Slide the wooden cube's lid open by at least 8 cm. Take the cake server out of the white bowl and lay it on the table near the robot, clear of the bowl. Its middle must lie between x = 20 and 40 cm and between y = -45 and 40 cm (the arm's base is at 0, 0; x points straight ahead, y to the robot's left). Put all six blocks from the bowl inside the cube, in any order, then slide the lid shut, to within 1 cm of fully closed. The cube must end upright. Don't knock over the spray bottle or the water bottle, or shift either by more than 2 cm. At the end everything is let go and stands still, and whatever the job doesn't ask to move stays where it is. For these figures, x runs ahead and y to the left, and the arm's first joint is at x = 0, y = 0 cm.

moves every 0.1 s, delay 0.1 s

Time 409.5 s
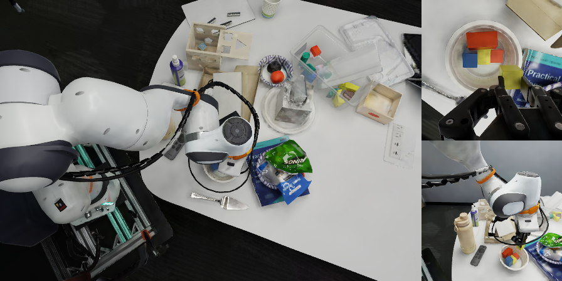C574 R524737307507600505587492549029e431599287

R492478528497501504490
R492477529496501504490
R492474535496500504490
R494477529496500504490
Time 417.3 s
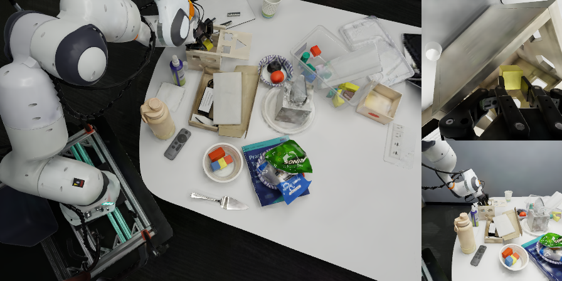C574 R502747425538592514568462563029e425623335

R510520509503500501490
R506518507503500501490
R504518506503500501490
R503518505503500502490
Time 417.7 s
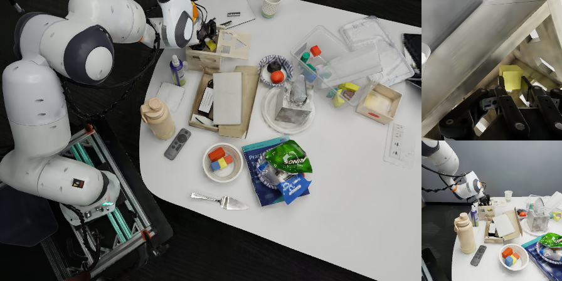C574 R504750427539591514567462563029e426627338

R503518505503500502490
R504516506504500502490
R504513506504500502490
R503509507504500502490
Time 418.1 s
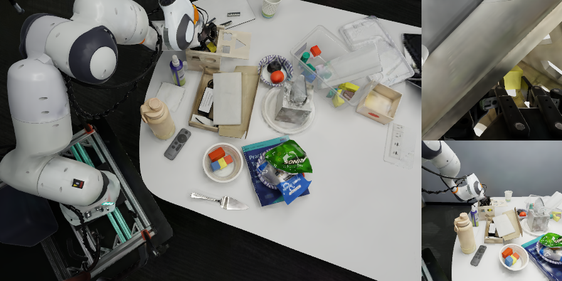C574 R505754426538591513567462564029e427629339

R502505507504500501490
R501503507504500501514
R500502507504500501508
R500502506504500502508
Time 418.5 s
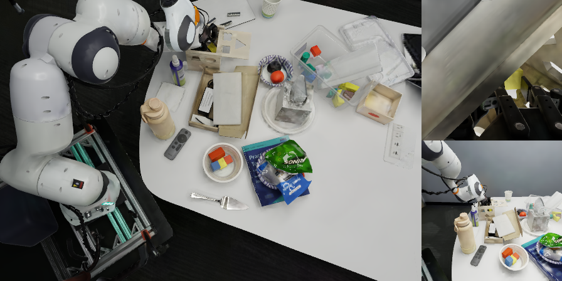C574 R506755427539591514567462563036e428630340

R500503504504500502500
R500503503
R500502501
hold
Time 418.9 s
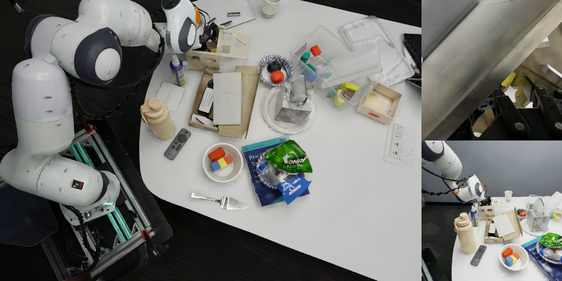C574 R506755428537591517568461561037e429631340

hold
hold
hold
hold
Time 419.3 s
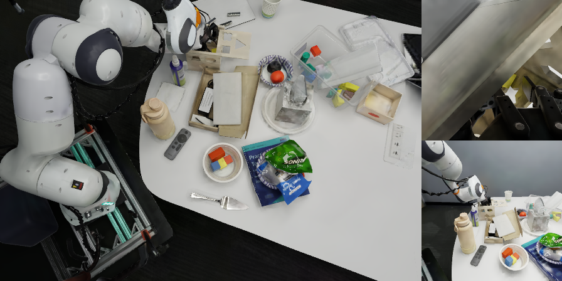C574 R506756428537591517568461562037e429630339

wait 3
R498485499
R497471500
R490450496
R483435491
R475429478497501501500
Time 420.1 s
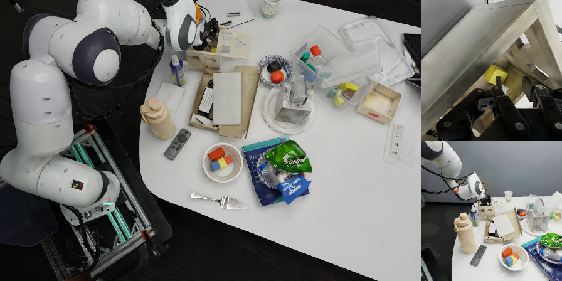C574 R506747431538590520567458561037e427626336

R468428465496501502500
R474448449495502504500
R483468437495503505500
R491484430495503506500
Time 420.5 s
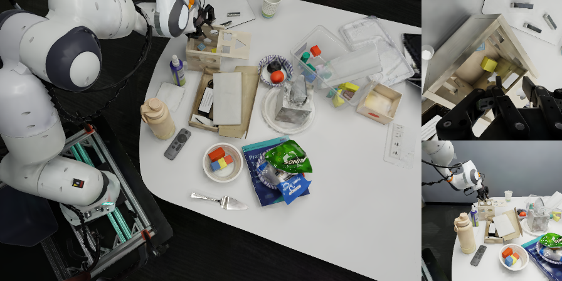C574 R501729425536591519569460561037e424615327

R497495429495503507500
R498498431495504507500
R498497434496504508500
R494496452497503506500
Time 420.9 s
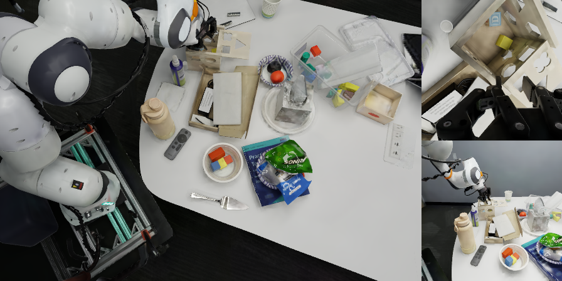C574 R503728408532594515572466560037e423608318

R493495453497502506500
R493495451497503507500
R494496445497503508500
R494496455497503506500
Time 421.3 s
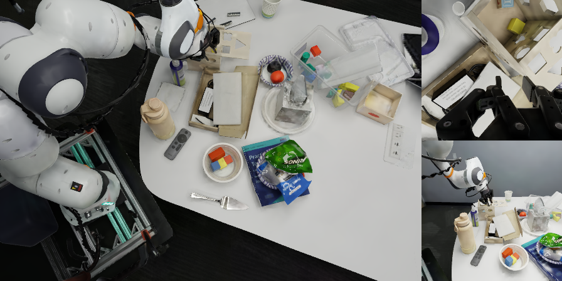C574 R504728397528595513575470559037e424605312

R495495453497502506500
R494495451497503507500
R494496446497503508500
R494495456498503506500
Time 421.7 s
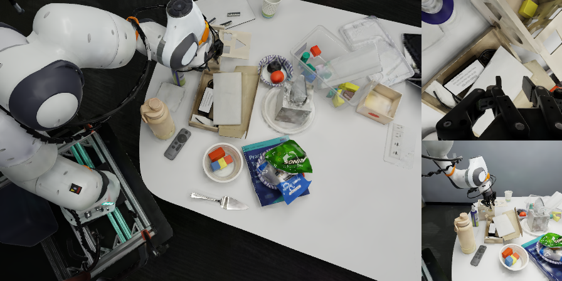C574 R506728385523597511578475558037e424603307

R494495454498503506500
R494495452498503507500
R495495446497503507500
R495495456497502506500
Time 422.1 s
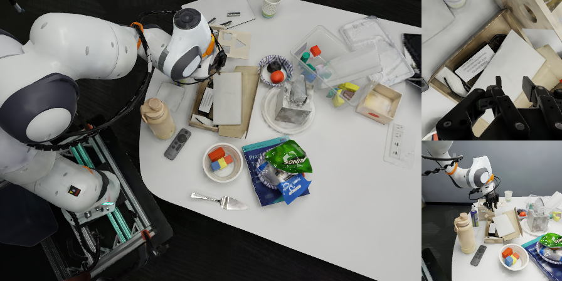C574 R507728374519598509580479556037e424600301

R495495455497503506500
R494495453498503507500
R495496447498503508500
R494495457498503506500
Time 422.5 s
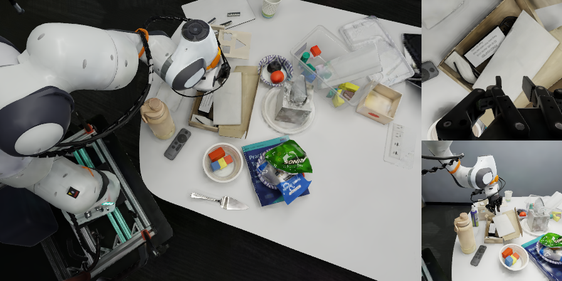C574 R509728362515599507582484555037e423599297

R495495456498503506500
R493495455498503507500
R494495449497503508500
R494495459498503506500
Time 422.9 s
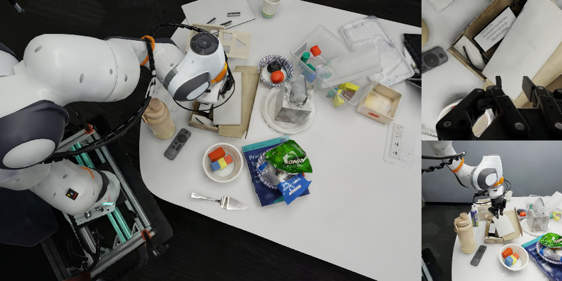C574 R511727351511599504584489553037e423598292

R495495458498503506500
R494497456499503506500
R494498450498504507500
R494498460499503506500
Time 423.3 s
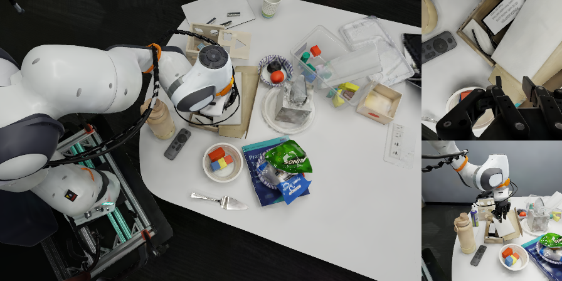C574 R512727339507600502585493552037e422597289

R494498459499503505500
R494499458499503505500
R494501452499504505500
R494500462499503504500
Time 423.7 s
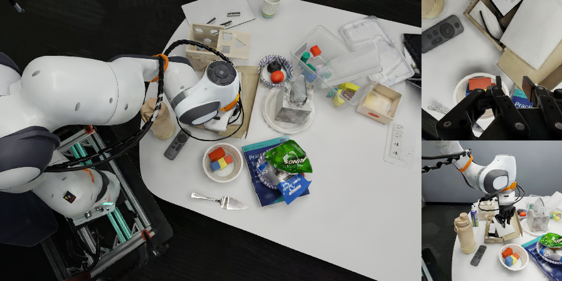C574 R514728328504600501587496549037e423597286

R494502460500503504500
R494503459500503503500
R495505453500503503500
R494503463500503503500
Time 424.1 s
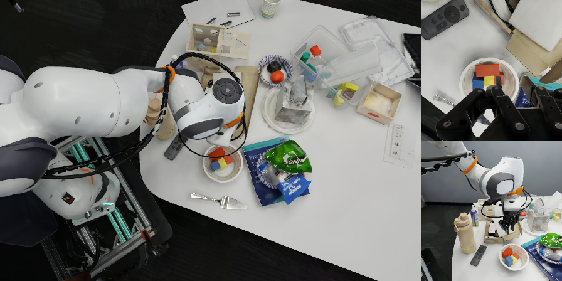C574 R515730317502600500588498547037e423596284

R495504464500503502500
R496505467
R496505468
R497506469501502500500
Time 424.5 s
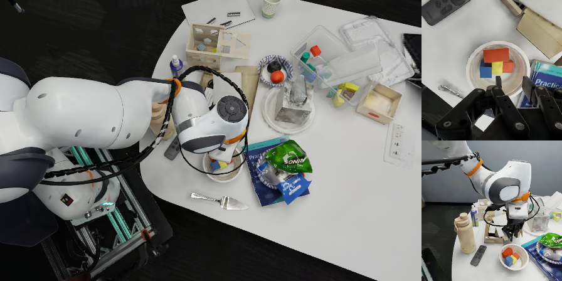C574 R516732307500600499589500546037e423596282

R498505475
R497504480501503500500
R497504484
R498503486
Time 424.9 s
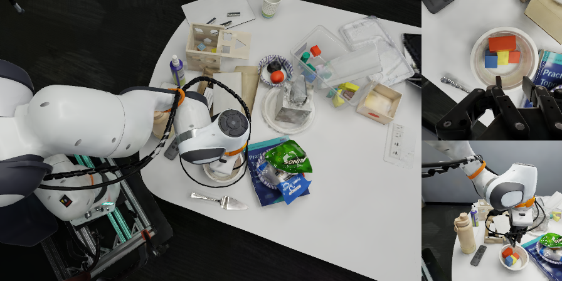C574 R516733300500600500589500545037e424596281

R498503486
R498504486
R498504486
R498505486
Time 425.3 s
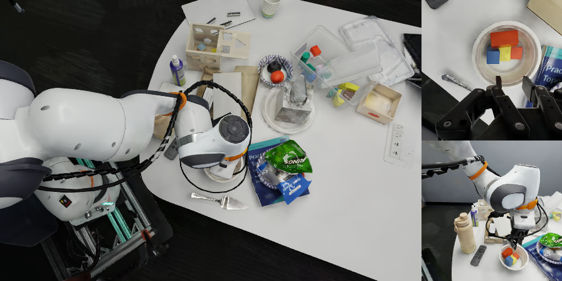C574 R516734297500600500590500544037e424596281

R498504489
R498504492
R498503494
R498503495
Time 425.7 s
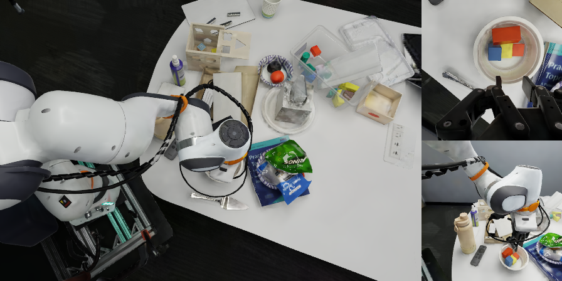C574 R516734296500600500590500544037e424596280

R498503495
R498503495
R498503496
R499502498
hold
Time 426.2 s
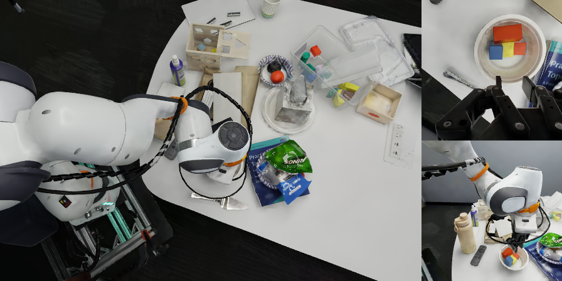C574 R516735295500600500590500543037e424596280

hold
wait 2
R493511506
R486521510499501501500
R480533513
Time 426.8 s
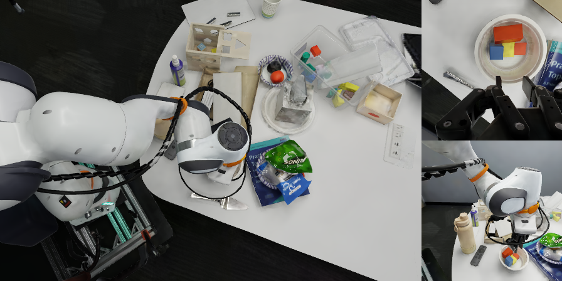C574 R515736295500600500590500543037e425597281

R479540513499501502500
R483537511
R490534507
R496529504
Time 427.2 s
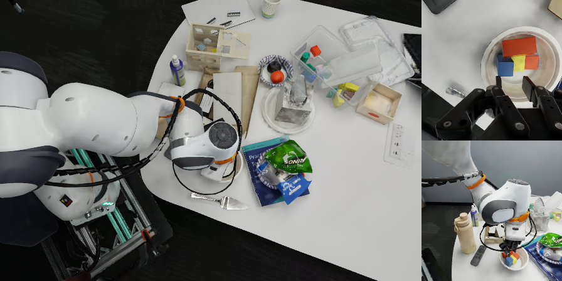C574 R509747299499600500591501542037e429599286

R499525502
R500520501
R501516500
R502513500
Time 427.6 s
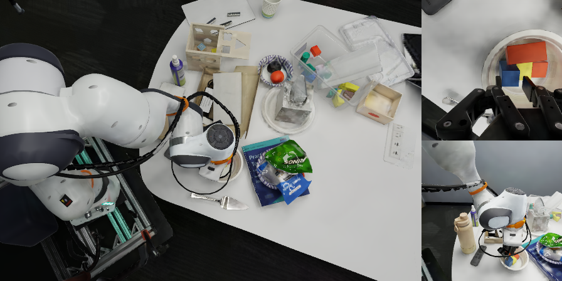C574 R508754299499600499591502542037e433601292

R502511500
R503510501
R503510501
R503510502
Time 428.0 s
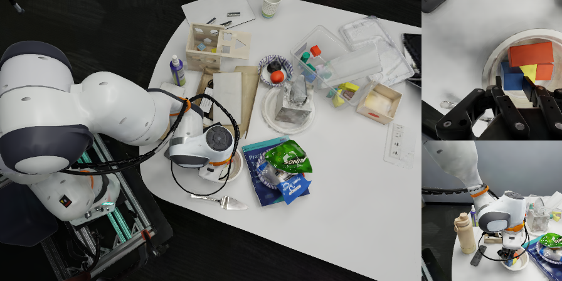C574 R508757299499600499591501542037e435603294

R503509502
R504506502
R504504502
R505501502
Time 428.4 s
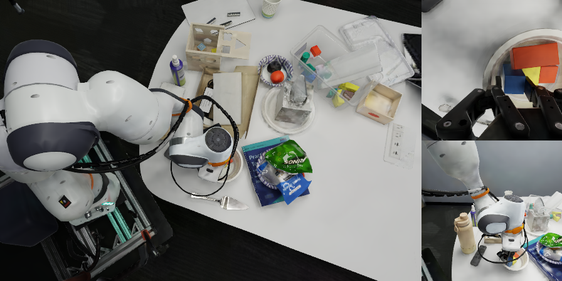C574 R507759298499600499591502542037e437603295

R505500503
R505500503
R505500503
R504500502
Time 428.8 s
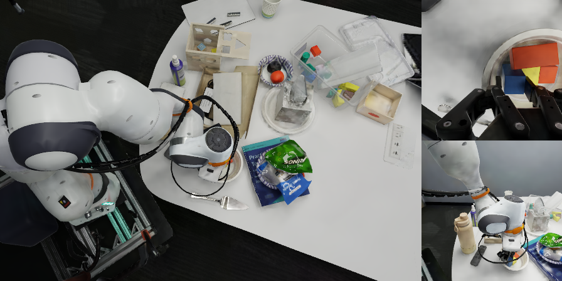C574 R508759299499600499591501542037e437604295

R502500501
hold
hold
R498500501
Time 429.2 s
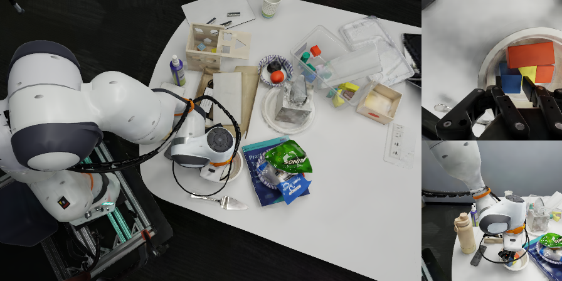C574 R509759299499600499590501543037e438604295

R498500501
hold
hold
hold
hold
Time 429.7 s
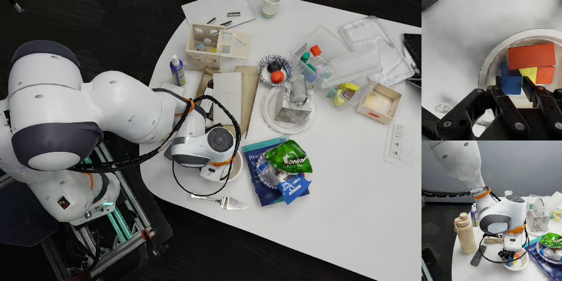C574 R508759299498600499590502543037e438604295

hold
R500500500500500500463
R500500500500500500463
R500500500500500500467
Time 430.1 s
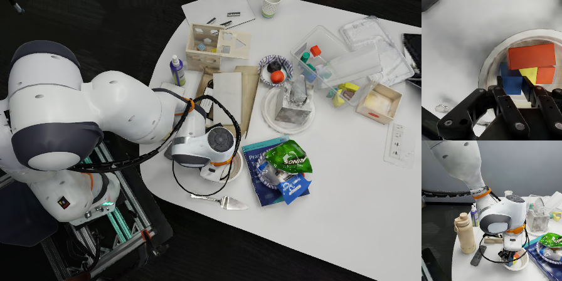C574 R508759299498600500590502543029e438604295

R500500500500500500471
R500500500500500500471
R500500500500500500471
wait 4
R498485496
R497471493
R494452489
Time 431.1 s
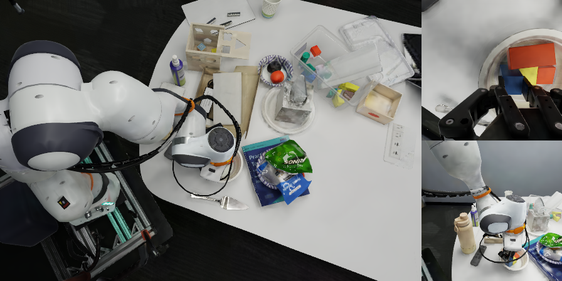C574 R509758298498600499590502543029e436603293

R491437489
R488429504
R484428519503500499490
R482440534503499498490
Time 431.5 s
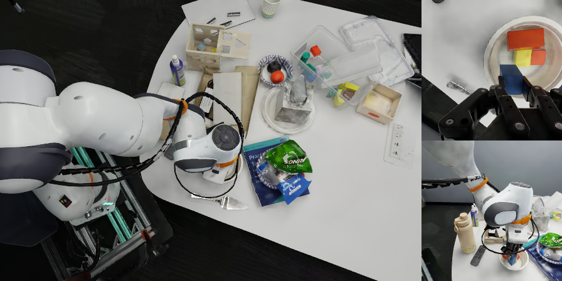C574 R510741296497600498590504544029e427598284

R483454542502498498490
R485466546501498498490
R488480534
R492483533
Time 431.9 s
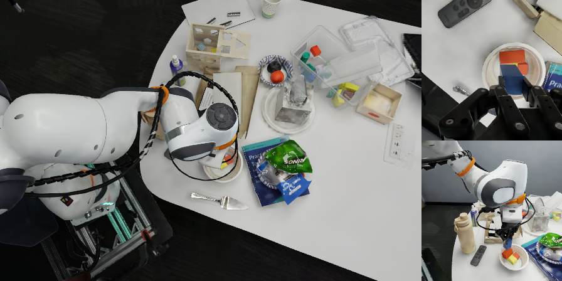C574 R506729309498600501589501546029e417595276

R495482533499499498490
R497478539
R497481532
R497482534499499498490
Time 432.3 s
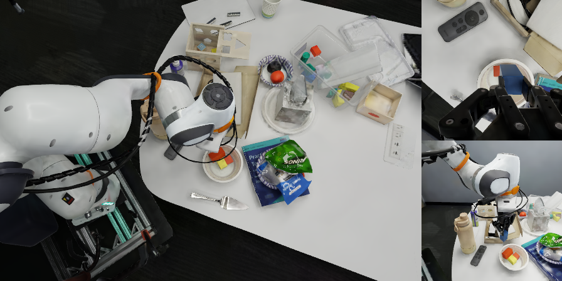C574 R506725319499600501588501548029e416595276

R497484537
R496484543499499499490
R497488535
R497492538499499499490
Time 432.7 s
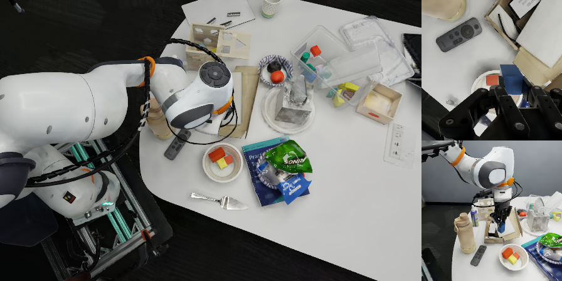C574 R505720330500600501586500551029e416595278

R499496540
R499498546499499500490
R500500538
R501502540
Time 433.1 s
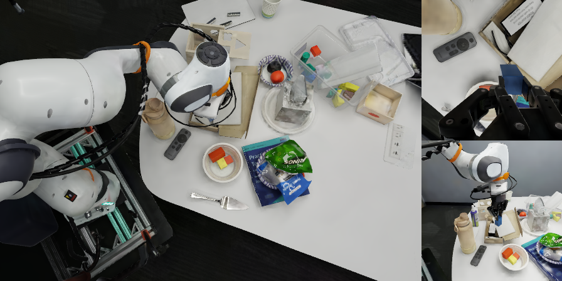C574 R504718341500600501584499554029e417595282

R501503542499500500490
R501502547
R501502539
R501502540498500500490
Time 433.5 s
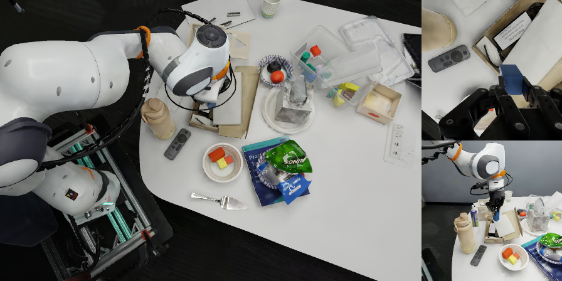C574 R503718352500600502583499556029e419596288

R501503542
R501502548498500500490
R501503539
R501503541499500499490
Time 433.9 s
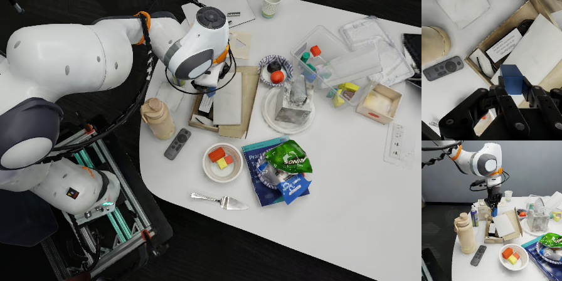C574 R503718364500600501582500558029e421598294

R501503543499500499490
R501502548499500499490
R501502539
R501503541498500500490
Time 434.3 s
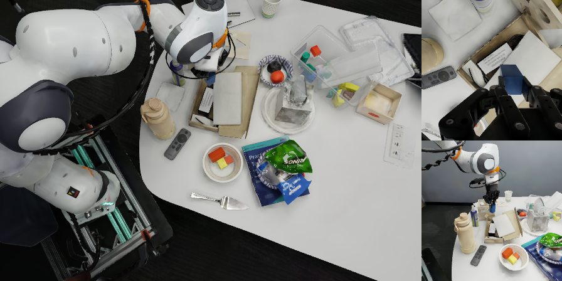C574 R503718376500600501580499560029e424600301

R501504543
R501503549499500500490
R502503540
R502504542499500499490
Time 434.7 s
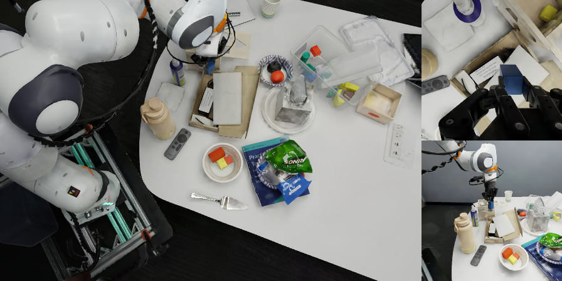C574 R502717387499600501578500562029e426603308

R502504544
R501503549499500499490
R501503541
R501503542498500499490
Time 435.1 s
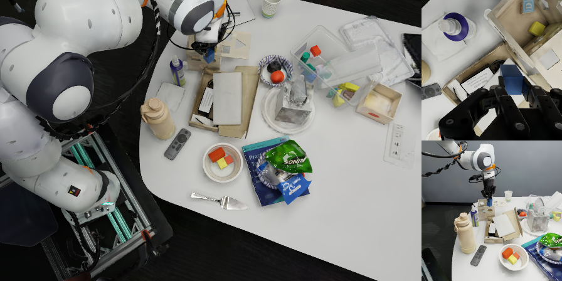C574 R502717399500600501577499564029e428607314

R502503540
R502503540499501500490
R502503537
R502504530499501499490
